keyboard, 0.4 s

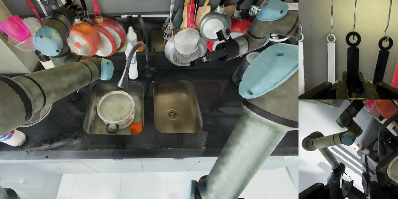R 184 435 462, -92 10 -37, -16 78 60, 40. L -335 335 711, -7 9 99, 100 -6 8, 22. Camera 922, 0 83 55, 100 0 0

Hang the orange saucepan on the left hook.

L> r1 s1 x18
